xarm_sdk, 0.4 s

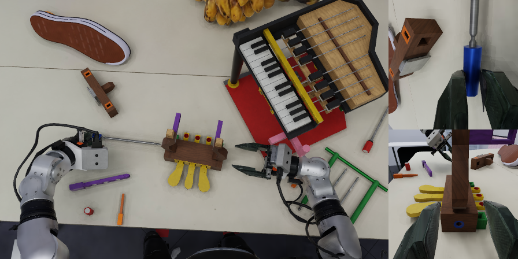R 302 -66 68, 21 98 -2, 98 -21 0, 42. L 366 286 30, 60 -28 -75, -76 9 -65, 14. Camera 87 38 933, 31 0 -95, -2 -100 0
right.set_servo_cartesian([301.7, -66.2, 68.3, 169.5, -88.6, 88.6])
right.set_gripper_position(438)
left.set_servo_cartesian([365.5, 286.5, 29.5, -139.0, -9.0, -104.7])
left.set_gripper_position(143)

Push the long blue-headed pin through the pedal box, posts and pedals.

right.set_servo_cartesian([300.8, -66.4, 73.0, 156.5, -89.8, 101.5])
right.set_gripper_position(435)
left.set_servo_cartesian([367.7, 280.6, 21.3, -136.2, -7.3, -108.8])
left.set_gripper_position(0)
